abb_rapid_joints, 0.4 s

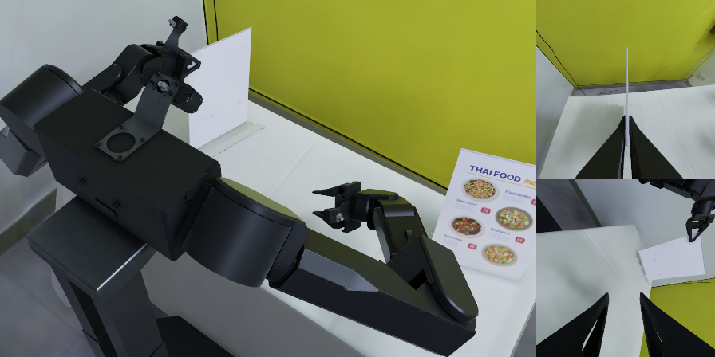R joints -39 44 65 -87 34 25 -51, 374 -110 145, -12 91 -39, 49 39 78, 43. L joints 9 -41 -8 120 40 20 -57, 448 297 295, 86 -13 -50, -13 -99 3, 4. Camera -344 -506 1153, 53 39 -75, 60 -80 0
T_ROB_R: MoveAbsJ [-39.3,44.1,64.9,-86.9,34.0,24.6,-51.5], vmax, fine, tool0;
T_ROB_R: g_MoveTo 43.2;
T_ROB_L: MoveAbsJ [8.9,-40.7,-8.2,120.3,39.6,19.6,-56.6], vmax, fine, tool0;
T_ROB_L: g_MoveTo 4.3;

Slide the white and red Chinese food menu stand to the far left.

T_ROB_R: g_MoveTo 43.5;
T_ROB_L: MoveAbsJ [16.7,-33.1,-17.7,117.2,16.0,32.6,-66.9], vmax, fine, tool0;
T_ROB_L: g_MoveTo 0.0;
